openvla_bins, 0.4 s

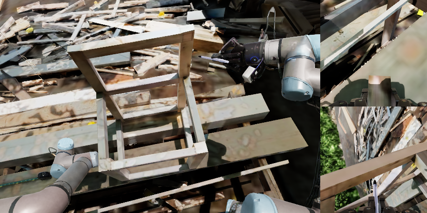R 208 -183 799, -79 -5 61, 38 74 56, 8. L -541 432 1257, -21 79 58, -82 -46 33, 34. Camera 1977, -11 -53 -84

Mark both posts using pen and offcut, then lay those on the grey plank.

130 130 137 119 131 129 0 128 128 128 128 128 128 0
